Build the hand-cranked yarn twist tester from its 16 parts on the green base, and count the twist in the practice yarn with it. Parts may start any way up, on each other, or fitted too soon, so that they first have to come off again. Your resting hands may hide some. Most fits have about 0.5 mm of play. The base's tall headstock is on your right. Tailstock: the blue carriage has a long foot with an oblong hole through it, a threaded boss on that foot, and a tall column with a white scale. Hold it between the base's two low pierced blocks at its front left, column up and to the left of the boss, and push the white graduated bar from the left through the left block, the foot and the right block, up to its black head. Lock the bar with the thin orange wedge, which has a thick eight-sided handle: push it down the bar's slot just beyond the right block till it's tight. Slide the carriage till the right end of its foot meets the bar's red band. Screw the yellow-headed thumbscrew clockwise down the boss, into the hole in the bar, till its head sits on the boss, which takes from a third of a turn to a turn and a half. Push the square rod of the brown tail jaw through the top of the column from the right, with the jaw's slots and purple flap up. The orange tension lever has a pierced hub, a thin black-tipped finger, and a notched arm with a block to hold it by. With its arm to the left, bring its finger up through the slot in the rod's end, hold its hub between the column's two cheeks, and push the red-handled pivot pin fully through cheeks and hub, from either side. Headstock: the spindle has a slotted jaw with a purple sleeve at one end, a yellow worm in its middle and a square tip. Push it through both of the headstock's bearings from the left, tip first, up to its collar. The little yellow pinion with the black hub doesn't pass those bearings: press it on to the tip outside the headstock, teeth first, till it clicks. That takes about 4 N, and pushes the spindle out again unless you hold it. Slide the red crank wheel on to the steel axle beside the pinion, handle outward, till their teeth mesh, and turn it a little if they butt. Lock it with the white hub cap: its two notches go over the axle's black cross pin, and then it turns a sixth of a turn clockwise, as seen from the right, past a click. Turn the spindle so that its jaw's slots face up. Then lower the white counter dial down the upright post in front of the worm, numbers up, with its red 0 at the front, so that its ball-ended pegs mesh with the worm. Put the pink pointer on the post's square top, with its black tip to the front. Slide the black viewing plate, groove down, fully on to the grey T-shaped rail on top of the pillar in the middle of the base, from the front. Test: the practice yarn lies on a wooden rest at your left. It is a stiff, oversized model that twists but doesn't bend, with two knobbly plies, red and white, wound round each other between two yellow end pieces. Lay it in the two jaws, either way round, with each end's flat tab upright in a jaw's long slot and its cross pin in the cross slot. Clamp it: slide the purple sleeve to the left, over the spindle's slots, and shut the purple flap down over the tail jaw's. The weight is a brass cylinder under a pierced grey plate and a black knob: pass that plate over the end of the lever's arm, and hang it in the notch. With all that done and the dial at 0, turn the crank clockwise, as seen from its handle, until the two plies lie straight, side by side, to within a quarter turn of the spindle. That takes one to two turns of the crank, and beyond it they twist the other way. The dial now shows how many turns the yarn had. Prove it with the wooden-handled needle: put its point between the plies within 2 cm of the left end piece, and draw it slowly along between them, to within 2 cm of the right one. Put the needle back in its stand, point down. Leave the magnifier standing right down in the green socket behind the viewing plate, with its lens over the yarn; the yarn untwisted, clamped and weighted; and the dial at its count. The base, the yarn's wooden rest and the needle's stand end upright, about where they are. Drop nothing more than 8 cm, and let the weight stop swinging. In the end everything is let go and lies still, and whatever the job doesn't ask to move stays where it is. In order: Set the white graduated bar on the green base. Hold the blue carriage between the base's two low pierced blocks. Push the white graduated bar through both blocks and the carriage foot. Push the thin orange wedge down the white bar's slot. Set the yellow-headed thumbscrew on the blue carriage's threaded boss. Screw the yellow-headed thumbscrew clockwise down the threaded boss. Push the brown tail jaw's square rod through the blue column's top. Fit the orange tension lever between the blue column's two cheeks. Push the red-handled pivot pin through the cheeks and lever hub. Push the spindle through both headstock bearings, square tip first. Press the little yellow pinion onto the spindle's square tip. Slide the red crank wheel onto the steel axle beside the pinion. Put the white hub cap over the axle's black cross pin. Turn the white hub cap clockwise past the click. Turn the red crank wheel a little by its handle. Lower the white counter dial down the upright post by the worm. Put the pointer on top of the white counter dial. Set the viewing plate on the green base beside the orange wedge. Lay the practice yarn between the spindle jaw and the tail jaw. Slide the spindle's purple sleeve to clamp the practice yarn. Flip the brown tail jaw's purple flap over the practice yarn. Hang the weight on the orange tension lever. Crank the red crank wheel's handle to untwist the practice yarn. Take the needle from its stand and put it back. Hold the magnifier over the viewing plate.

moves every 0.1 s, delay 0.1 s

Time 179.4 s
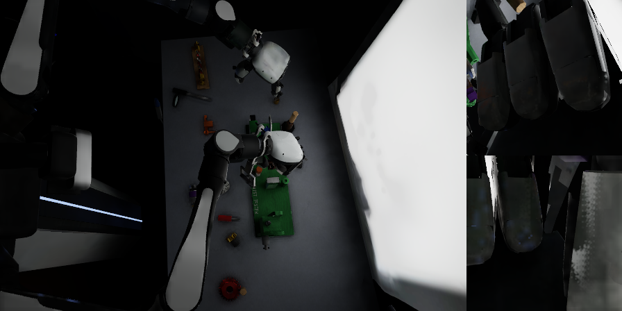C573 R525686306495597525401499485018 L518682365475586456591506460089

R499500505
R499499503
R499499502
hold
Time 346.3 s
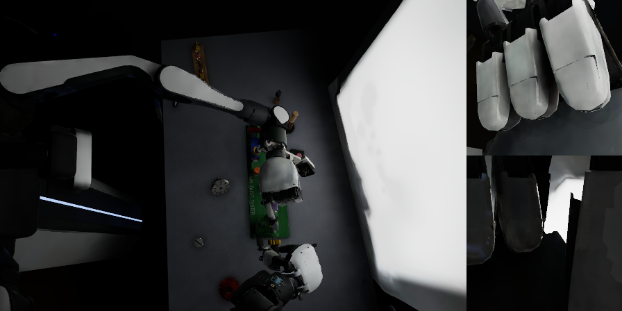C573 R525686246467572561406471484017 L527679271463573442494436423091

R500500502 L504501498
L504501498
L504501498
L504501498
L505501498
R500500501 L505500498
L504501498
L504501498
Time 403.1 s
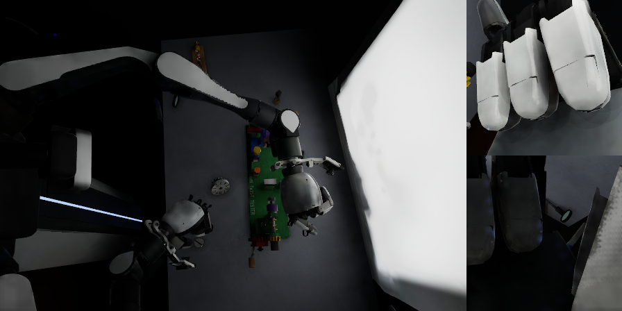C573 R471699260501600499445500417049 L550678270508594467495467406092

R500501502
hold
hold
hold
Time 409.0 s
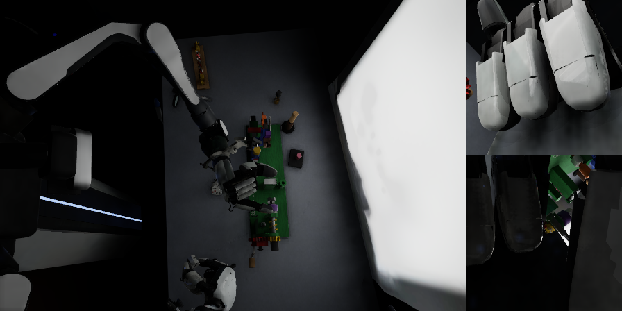C573 R475691238450532580425437479023 L521668282581542459478457413092

R564475503519521494490
R565477499518520492490
R565481492517519491490
R565487488515519490490
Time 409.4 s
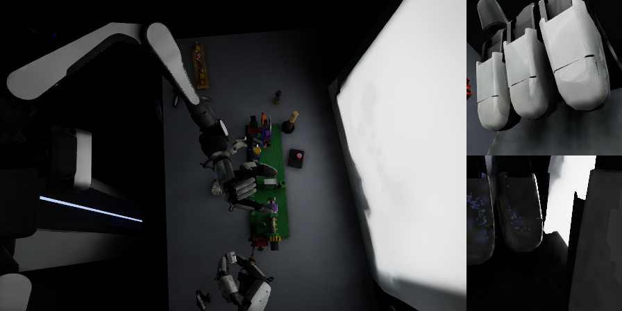C573 R500681240480509598415448487023 L521668282581542459478457413092

R547516488508513495490
R528542491503507500490
R509549503500502504490
R497542515499499505490
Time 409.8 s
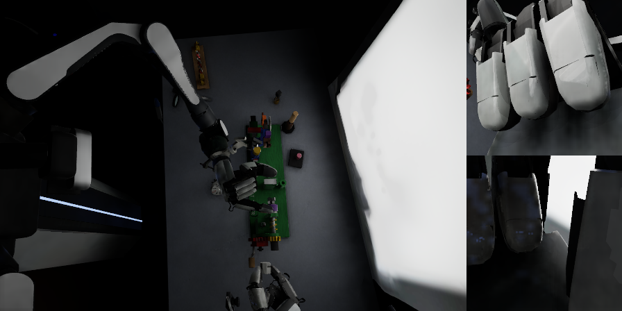C573 R518685234499500600411455499023 L521668282581542459478457413092

R495523515500499503490
R497509509
R501500503
R502498501
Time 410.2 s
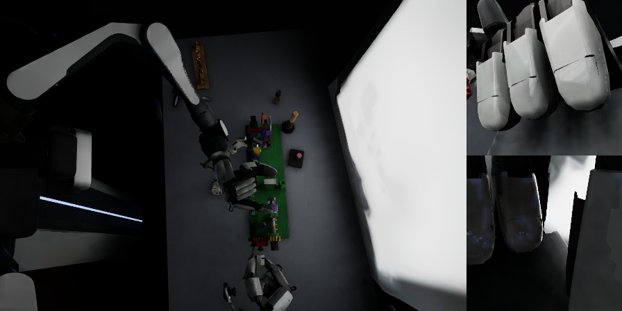C573 R516695238497501600413451498023 L521668282581542459478457413092

R502498500
R502498500
R501498500
hold
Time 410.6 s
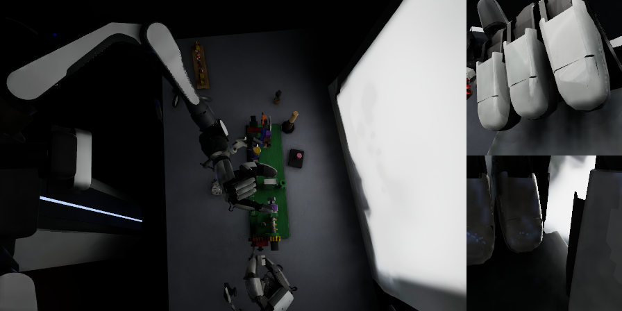C573 R516694238497501600413451498023 L521668282581542459478457413092

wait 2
R500501503501500501490
R501501506502501501490
R501502505
R499502504
R498502502
hold
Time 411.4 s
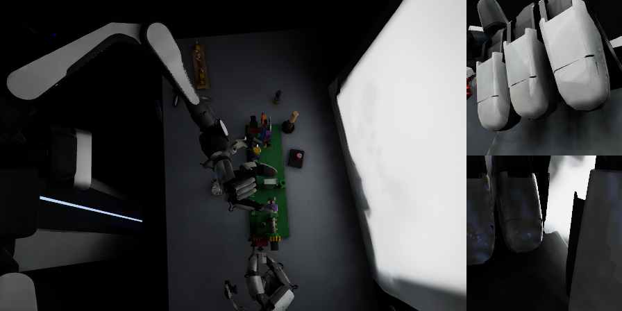C573 R517694239498499600413451498023 L521668282581542459478457413092

hold
R498502502
R498503504
R498502503
R498501502
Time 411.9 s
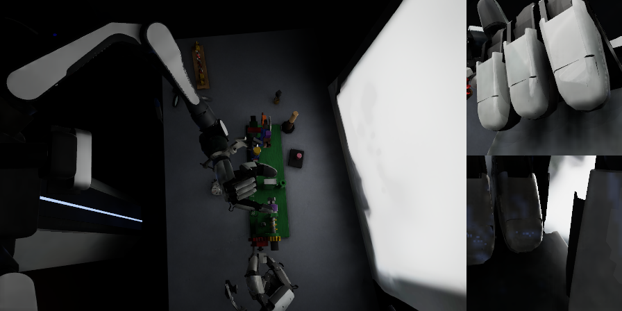C573 R517694239499499600413452498023 L521668282581542459478457413092

R499500502
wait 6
R499501500
R498501500
R498501500
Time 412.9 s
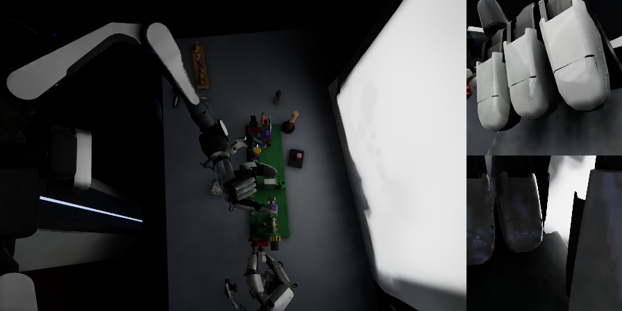C573 R517694240499499600413451498023 L521668282581542459478457413092

hold
hold
hold
R500501501
R500500504
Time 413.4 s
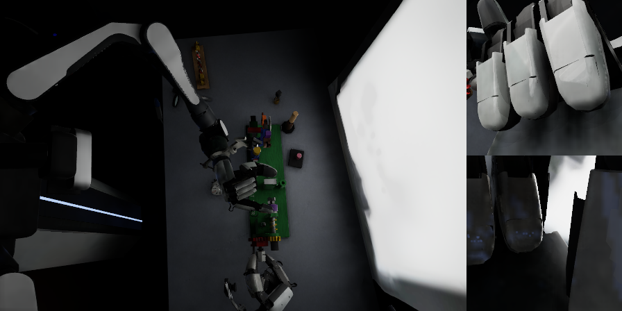C573 R517695240499499600413451498023 L521668282581542459478457413092

R500500507
R499500508
R500500500
R500500500500500500490
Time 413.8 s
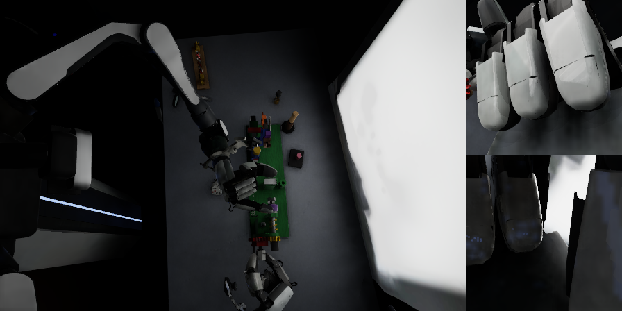C573 R517695241499500600412452499023 L521668282581542459478457413092

hold
hold
hold
hold
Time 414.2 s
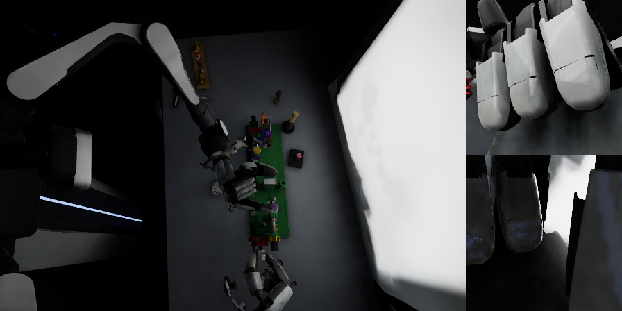C573 R517695241499499600412452498023 L521668282581542459478457413092

R500499502
R500499504501500501490
R500499506
R500499507
R500499508
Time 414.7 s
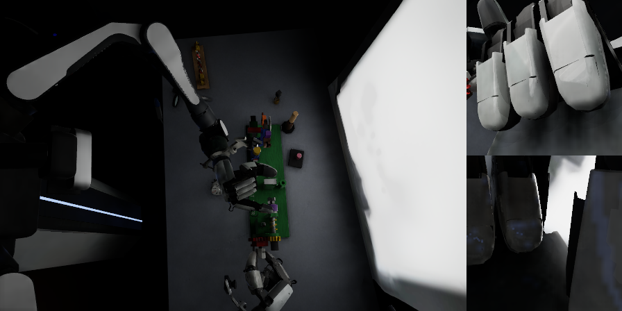C573 R516695242499499600413451498023 L521668282581542459478457413092

R500499505
R500499503
hold
hold
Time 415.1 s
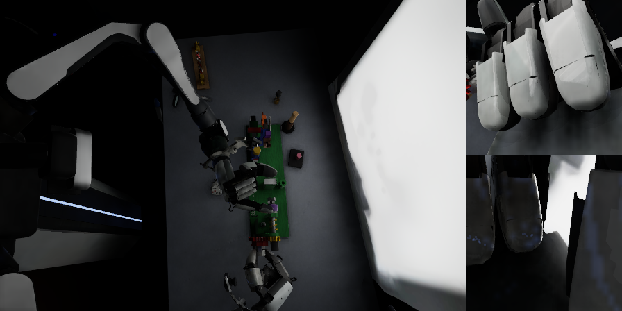C573 R516695244499499600413451498023 L521668282581542459478457413092

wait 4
R500500502
R500500503
R500500500
hold
R499501499
hold
R499501499499500505490
R499500499499500511490
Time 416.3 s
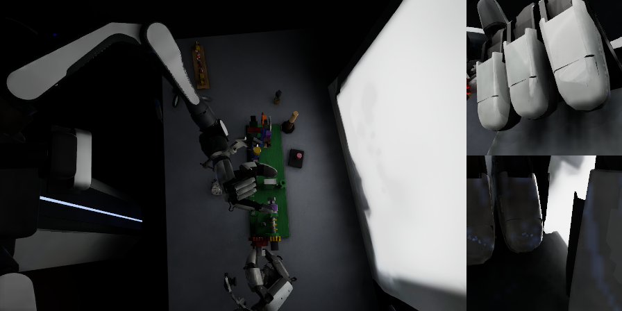C573 R516695244499499600414450498023 L521668282581542459478457413092

R500499499499499513490
R501500499498499512490
R501500499498499511490
R500499500498499511490
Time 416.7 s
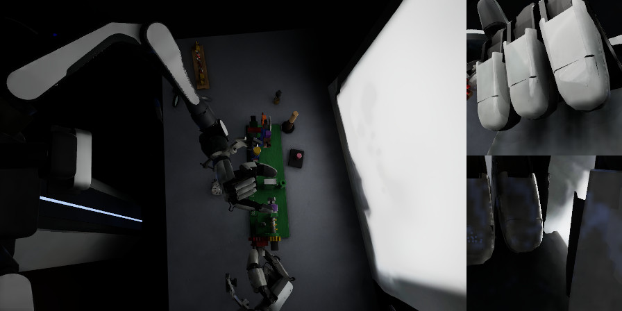C573 R516695244500499600425434499023 L521668282581542459478457413092

R500499500498499511490
R501499500499499511490
R501499501500499511490
R501499501500499512490
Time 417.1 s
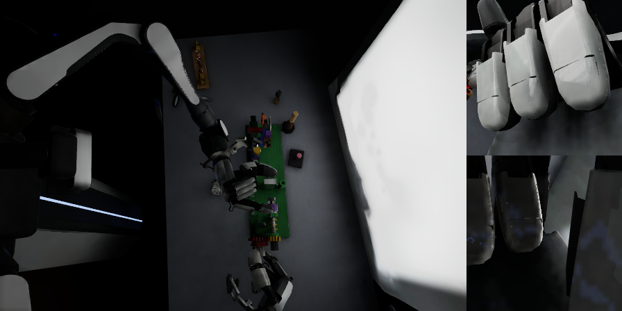C573 R516694243501500600438421501023 L521668282581542459478457413092

R501498501500499507490
hold
hold
hold
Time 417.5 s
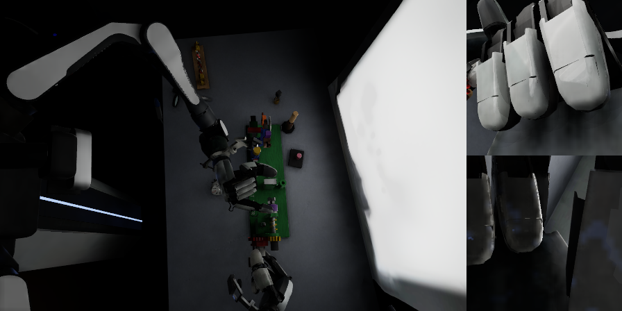C573 R516694243500501600444417501023 L521668282581542459478457413092

hold
R499500500501499500518
R499500500501499500518
R499500500500500501514
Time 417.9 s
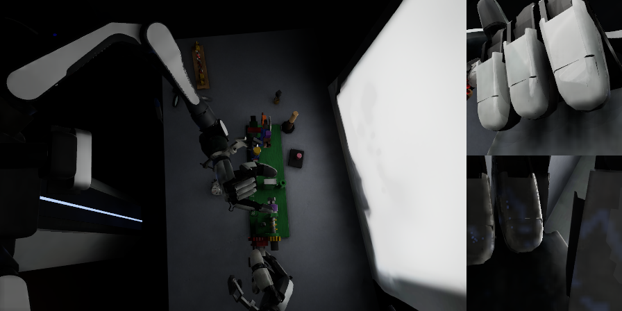C573 R516694243499501600444417500024 L521668282581542459478457413092

R499501500500500500509
R501500499500500499507
R501501498499500500505
R500501498499500500505
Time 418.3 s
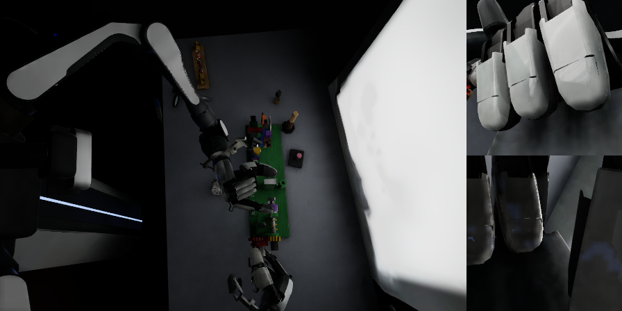C573 R516694244499499600445417499030 L521668282581542459478457413092

hold
hold
R501500498500500492500
R501500499500500485500
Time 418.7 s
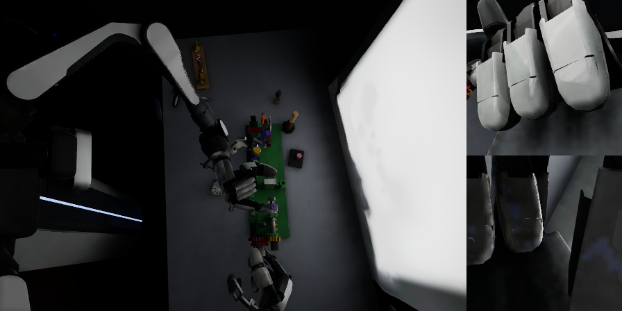C573 R516694244499499600443418498031 L521668282581542459478457413092

R498503497499501484500
R496505495499501484500
R495504496499500484500
R494504497500500484500
